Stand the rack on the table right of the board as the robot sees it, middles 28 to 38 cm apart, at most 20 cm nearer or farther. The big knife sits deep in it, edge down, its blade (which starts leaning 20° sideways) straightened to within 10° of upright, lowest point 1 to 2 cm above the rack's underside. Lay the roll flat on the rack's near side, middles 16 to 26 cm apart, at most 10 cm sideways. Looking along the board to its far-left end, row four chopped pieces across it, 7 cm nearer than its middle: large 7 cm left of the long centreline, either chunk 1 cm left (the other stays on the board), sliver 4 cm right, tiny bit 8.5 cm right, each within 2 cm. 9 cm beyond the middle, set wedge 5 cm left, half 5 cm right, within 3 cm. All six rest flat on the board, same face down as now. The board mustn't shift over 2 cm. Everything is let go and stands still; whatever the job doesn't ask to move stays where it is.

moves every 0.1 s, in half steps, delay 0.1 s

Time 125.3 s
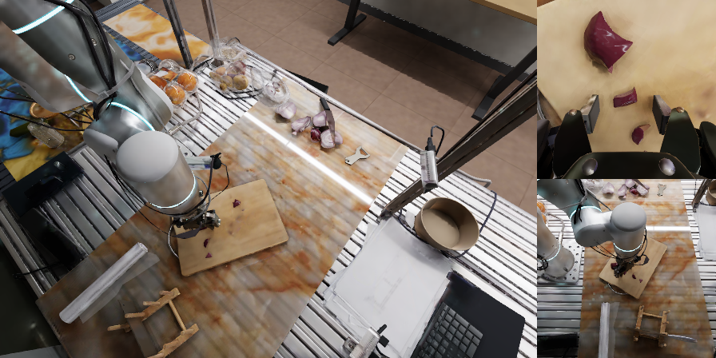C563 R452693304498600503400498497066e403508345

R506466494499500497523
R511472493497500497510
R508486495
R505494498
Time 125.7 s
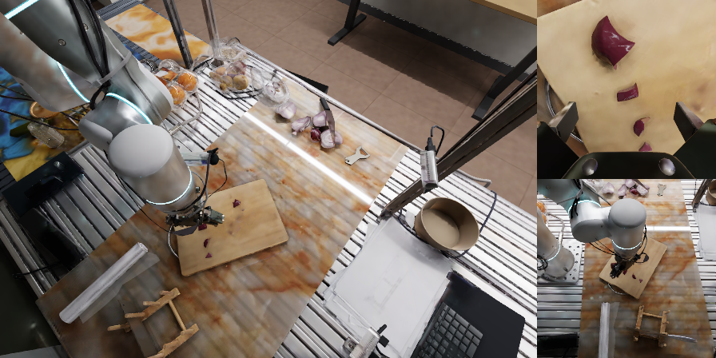C563 R452689304498600503400498497096e400506349

hold
hold
hold
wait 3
R511500504500498500500e504502495
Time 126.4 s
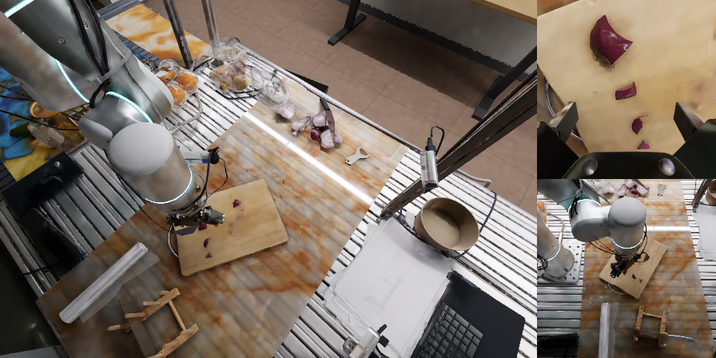C563 R452688304498600502400498497096e400506349

R543500516502490501500e515504488
R586502538502476501500e533508480
R634502565500466500500e552510474
R664502600500458500500e569514474
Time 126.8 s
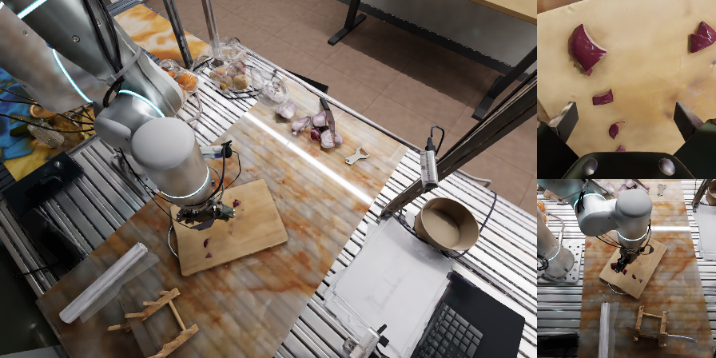C563 R463688308497600502401498488096e404507348

R682502638501450498500e584518479
R687502676501446498500e600522489
R678504713501442498500e609528503
R661504743501442498500e614530520
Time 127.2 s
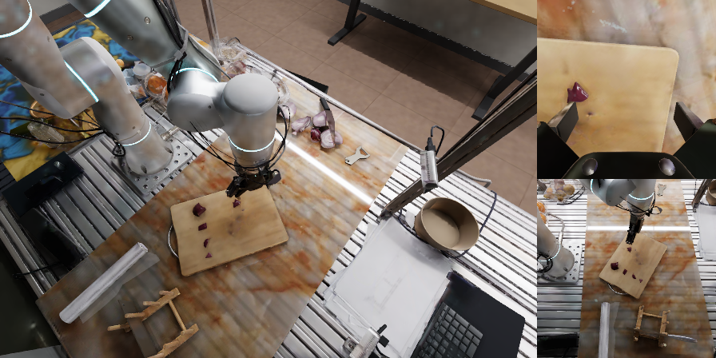C563 R496688336497600501410497456096e420511345

R632504765501444496500e612532536
R600504775501446496500e605534551
R563504767501452496500e595534562
R535504744503458497500e581532565
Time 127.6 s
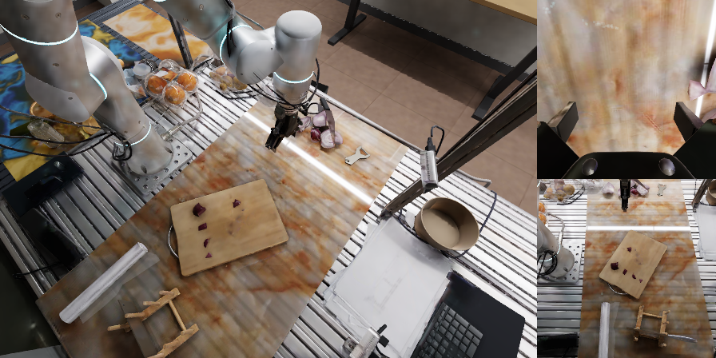C563 R519689386498600499432499427096e440517352

R512504708503466499500e563528561
R500504658501476498500e546522551
R499502597501484498500e528514534
R498502540500492500500e512506515
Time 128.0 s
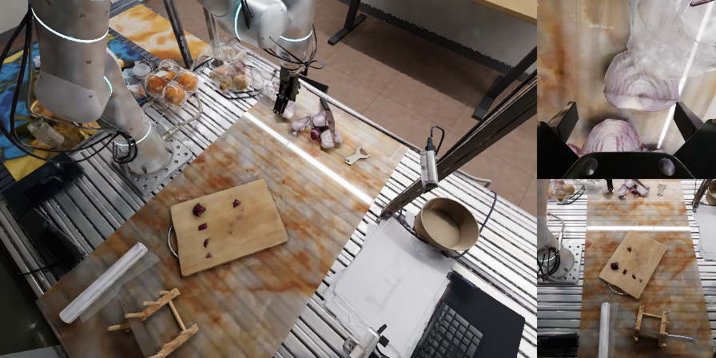C563 R521689423500600500448500414096e451521362

R500504506
hold
R498504499
R498504499
R498504499
hold
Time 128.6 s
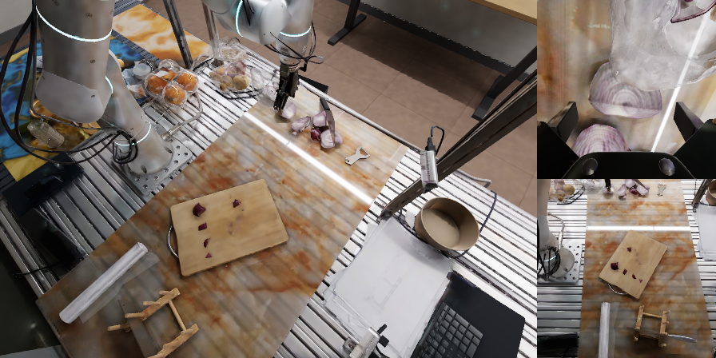C563 R521689426500600500450500413096e452522364

hold
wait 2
R500508500
R500514500
R498518499
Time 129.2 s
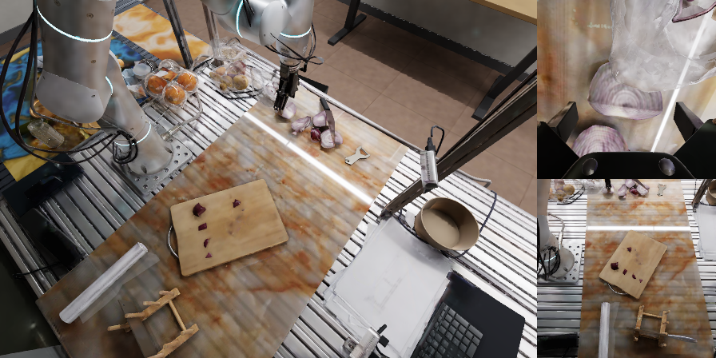C563 R522690426500600500450500413096e453522364

R496518499
R496516499
R494516498
R496514499
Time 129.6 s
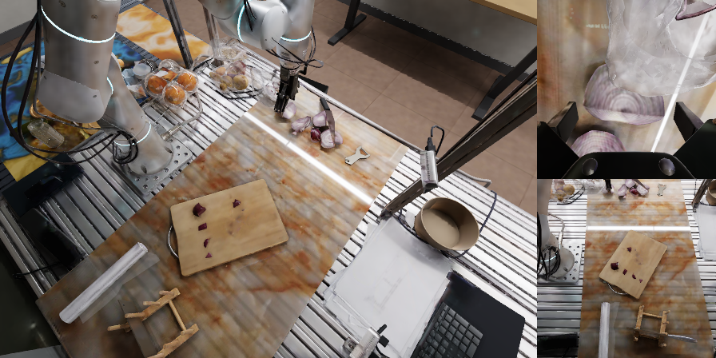C563 R522693426500600500450500413096e454523365

R494512498
R496510499
R496510501
R496510501
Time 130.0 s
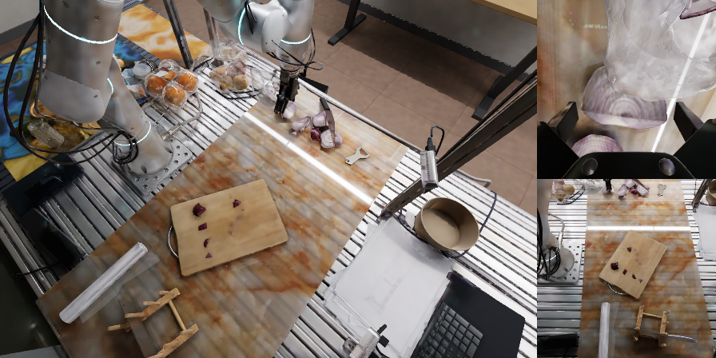C563 R522695426500600500450500413096e456524365

R496510499
R496508499
R496508499
R496508501
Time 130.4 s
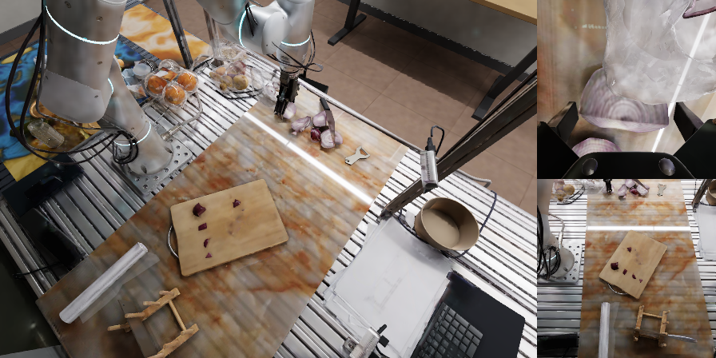C563 R522696426500600500450500413096e456525366

R496508501
R496508499
R496508499
R496510499
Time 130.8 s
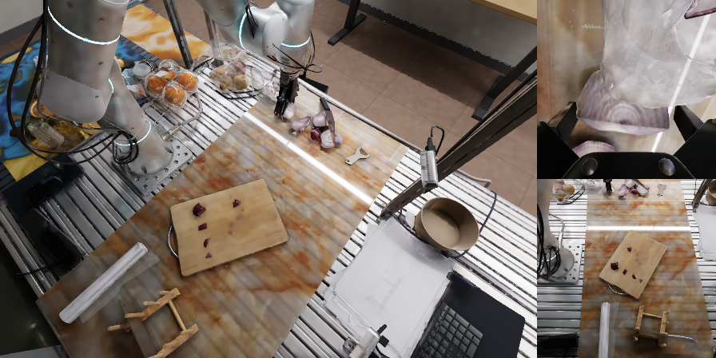C563 R522697426500600500450500413096e457525366

R494510500
R494508500
R496504499
hold
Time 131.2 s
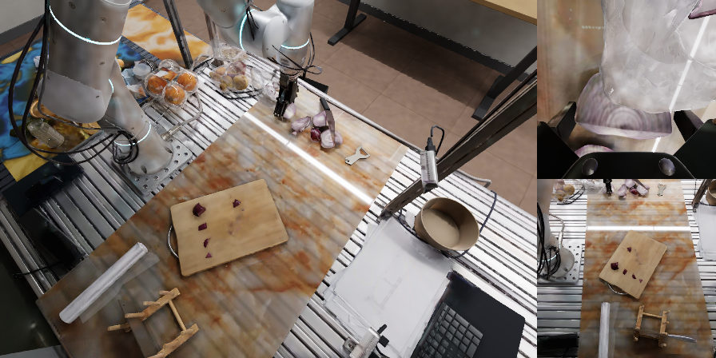C563 R522699426500600500450500413096e458526367

hold
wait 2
R498502499502500501460
R498502499502500501460
R496500499500500500460
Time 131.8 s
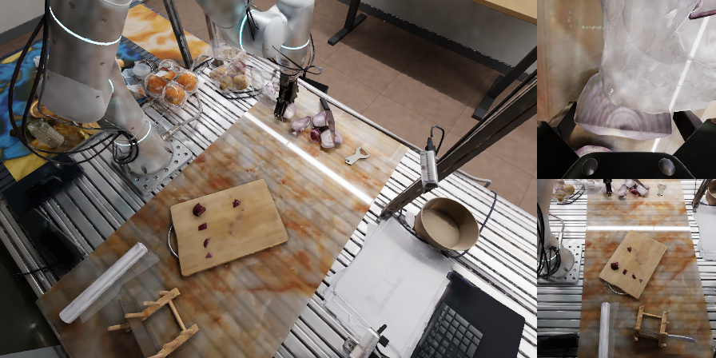C563 R522699426500600501450501413088e458526366

R496500501500500500470
R496500501500500500470
R497500501500500500470
hold
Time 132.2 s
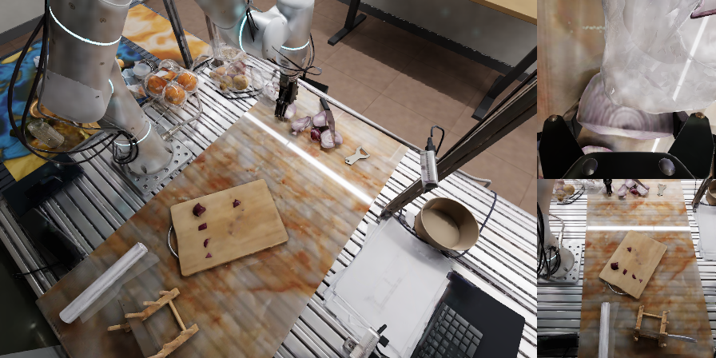C563 R522699426500600501450501413081e458526366

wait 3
R498494499
R498490499
R500480500
R502470501
R506464502
R508462503
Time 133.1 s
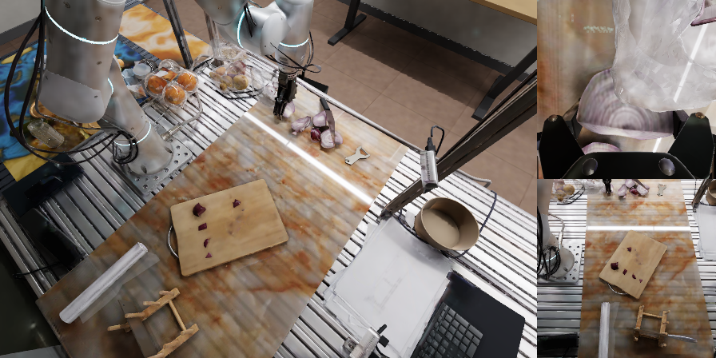C563 R520696425499600500450500413081e456524365

R509460503
R511466504
R511466506
R509464503
